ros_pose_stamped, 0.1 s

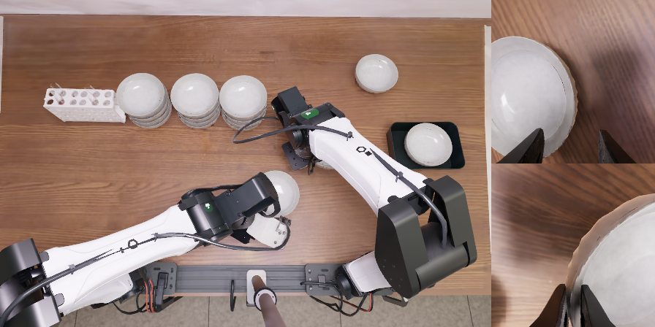R 291 -167 70, 13 -26 -96, 39 -87 29, 10. L 143 -39 86, 12 -42 -90, -88 38 -29, 37. Camera 59 -4 785, 28 -1 -96, 1 -100 1
right_pose: {position: {x: 0.2915, y: -0.1671, z: 0.0701}, orientation: {x: 0.967, y: 0.207, z: 0.036, w: 0.143}}
right_gripper: {position: 0.0097}
left_pose: {position: {x: 0.1428, y: -0.0390, z: 0.0859}, orientation: {x: 0.513, y: -0.829, z: 0.214, w: 0.061}}
left_gripper: {position: 0.0370}

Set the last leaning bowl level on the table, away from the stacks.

right_pose: {position: {x: 0.2914, y: -0.1672, z: 0.0572}, orientation: {x: 0.967, y: 0.210, z: 0.029, w: 0.144}}
right_gripper: {position: 0.0000}
left_pose: {position: {x: 0.1427, y: -0.0389, z: 0.0858}, orientation: {x: 0.513, y: -0.829, z: 0.213, w: 0.061}}
left_gripper: {position: 0.0377}
